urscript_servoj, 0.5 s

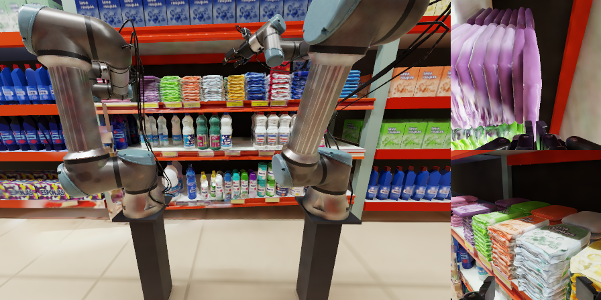R joints 100 -109 103 -149 -55 -195, 432 15 187, 63 70 -34, 74 -67 0, 87. L joints 125 -85 103 -197 -159 90, 478 545 147, 83 -56 0, 0 0 100, 7. Camera -564 2 -49, 97 4 -25, 4 -100 -2
servoj([1.7370, -1.9089, 1.7940, -2.5923, -0.9514, -3.4015]) # right
rq_move(1) # right
servoj([2.1811, -1.4917, 1.7906, -3.4344, -2.7813, 1.5761]) # left
rq_move(235) # left

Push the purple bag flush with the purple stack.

servoj([2.1303, -1.4643, 1.7592, -3.4312, -2.7305, 1.5753]) # left
rq_move(255) # left
